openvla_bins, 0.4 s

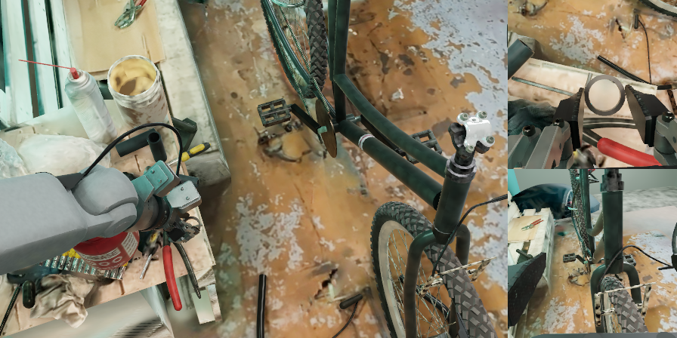R 351 210 813, -10 -74 66, 99 -9 4, 100. L -122 107 1054, 29 22 93, 57 74 -35, 35. Camera 1063, 0 -46 -89

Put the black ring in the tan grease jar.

128 128 128 128 128 128 255 118 85 114 147 113 80 50
